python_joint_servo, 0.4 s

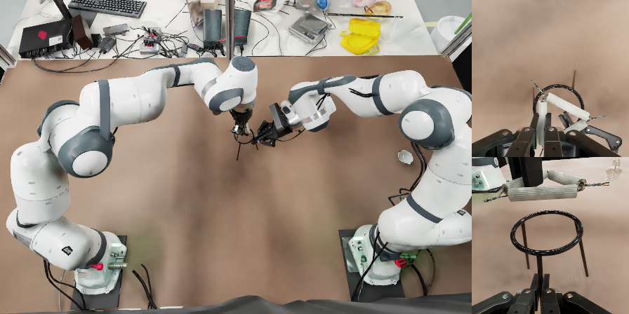R joints 0 32 34 -123 76 141 -136, 423 -78 94, -18 82 -54, 98 15 -8, 6. L joints -31 32 -27 -89 13 116 -125, 411 -19 201, -5 -1 -100, 90 -43 -4, 10. Camera -146 28 1152, 42 -2 -91, -3 -100 1
right.servo_j([0.000, 0.554, 0.587, -2.147, 1.319, 2.464, -2.380])
right.gripper.move(0.006)
left.servo_j([-0.539, 0.553, -0.478, -1.550, 0.228, 2.019, -2.181])
left.gripper.move(0.010)

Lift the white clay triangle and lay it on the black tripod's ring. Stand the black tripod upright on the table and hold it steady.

right.servo_j([0.017, 0.617, 0.584, -2.110, 1.337, 2.501, -2.427])
right.gripper.move(0.000)
left.servo_j([-0.565, 0.574, -0.447, -1.579, 0.280, 2.091, -2.229])
left.gripper.move(0.000)
